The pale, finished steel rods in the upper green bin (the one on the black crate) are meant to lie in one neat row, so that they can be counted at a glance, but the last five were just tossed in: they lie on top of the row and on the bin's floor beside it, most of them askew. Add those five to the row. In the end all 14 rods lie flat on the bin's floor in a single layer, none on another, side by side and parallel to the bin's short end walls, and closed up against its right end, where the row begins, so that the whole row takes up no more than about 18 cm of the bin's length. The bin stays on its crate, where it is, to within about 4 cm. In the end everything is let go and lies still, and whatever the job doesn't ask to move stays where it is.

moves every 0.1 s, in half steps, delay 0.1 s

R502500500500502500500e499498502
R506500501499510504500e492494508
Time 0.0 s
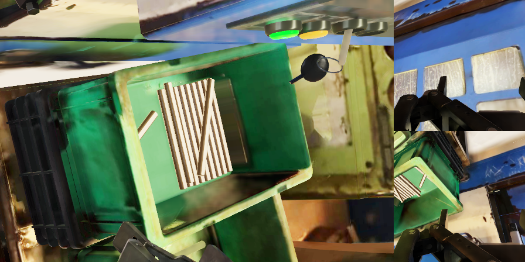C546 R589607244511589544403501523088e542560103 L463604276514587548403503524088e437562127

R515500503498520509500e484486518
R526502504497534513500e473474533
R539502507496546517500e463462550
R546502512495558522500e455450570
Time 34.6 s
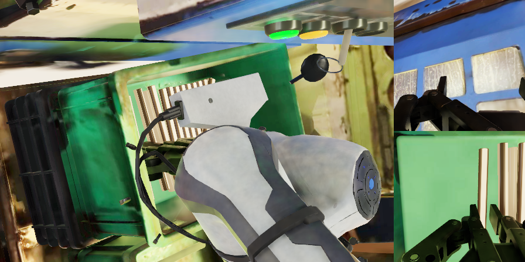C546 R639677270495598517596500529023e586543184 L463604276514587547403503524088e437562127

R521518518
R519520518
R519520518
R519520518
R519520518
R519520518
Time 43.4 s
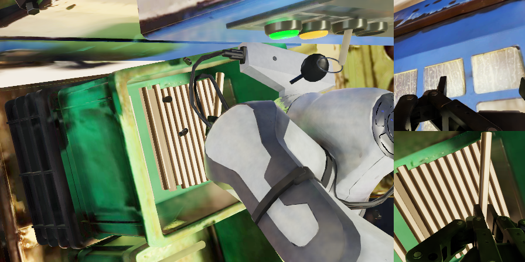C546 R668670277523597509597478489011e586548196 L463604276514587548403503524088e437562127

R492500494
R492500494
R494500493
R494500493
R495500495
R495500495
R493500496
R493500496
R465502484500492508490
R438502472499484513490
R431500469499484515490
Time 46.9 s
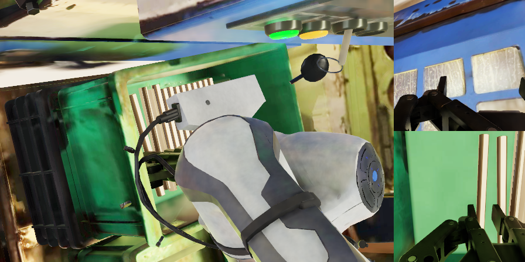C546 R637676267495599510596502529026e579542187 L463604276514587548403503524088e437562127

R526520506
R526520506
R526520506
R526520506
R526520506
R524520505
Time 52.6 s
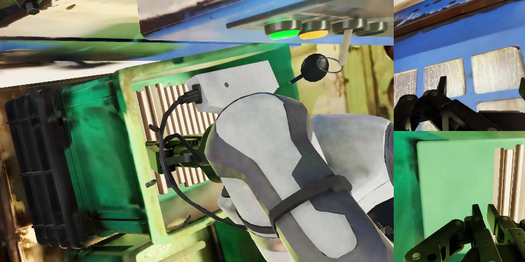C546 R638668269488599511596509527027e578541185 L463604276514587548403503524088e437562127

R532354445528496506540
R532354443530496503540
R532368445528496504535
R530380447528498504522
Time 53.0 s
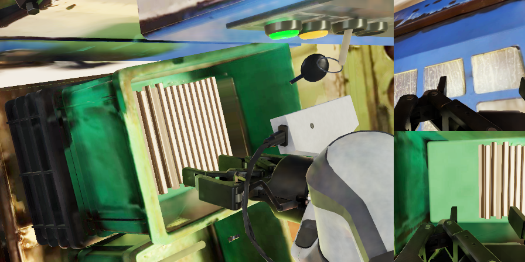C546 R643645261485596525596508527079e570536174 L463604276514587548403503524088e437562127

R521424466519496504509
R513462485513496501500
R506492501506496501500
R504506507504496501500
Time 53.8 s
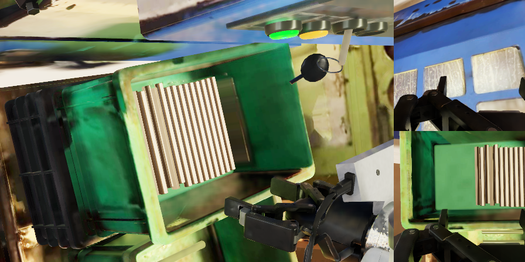C546 R645635255483594531596508527088e564535168 L463604276514587548403503524088e437562127

R509502510504494499500
R509502510504496499500
R509502510504496499500
R509502510504496499500
R509502510504496499500
R509502510504496499500
R509502510504496499500
R509502510
R508504508
R510504508
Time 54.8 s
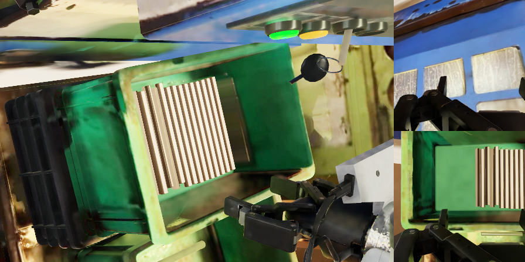C546 R645635256483593532595508529088e564535168 L463604276514587548403503524088e437562127

R510504508
R510504508
R510504508
R510504508
R510504506
R510504506
R508502506
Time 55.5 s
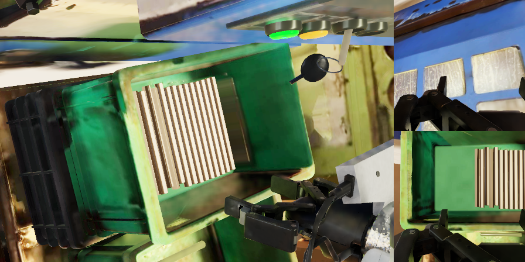C546 R645635256483593532595507529088e564535168 L463604276514587548403503524088e437562127

R506502507
R506500507
R506500507
R506500507
R506500507
R506500507
R505502505
R503502503
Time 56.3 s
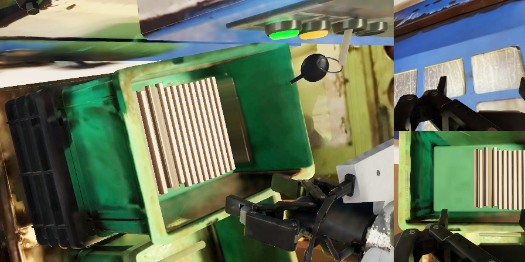C546 R646635256483593532595507529088e565535168 L463604276514587548403503524088e437562127

hold
hold
hold
hold
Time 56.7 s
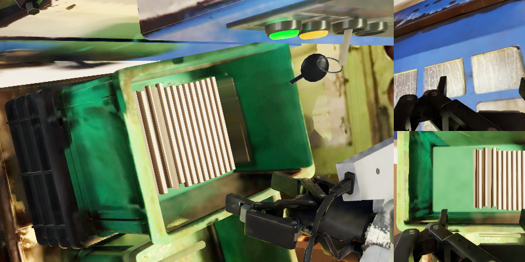C546 R646636257483593532595507529088e565535169 L463604276514587548403503524088e437562127

hold
hold
hold
hold
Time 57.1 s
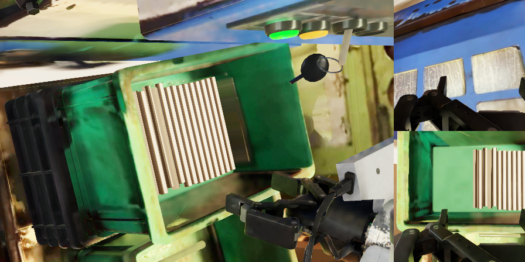C546 R646636257483593532595507529088e565535169 L463604276514587548403503524088e437562127

done
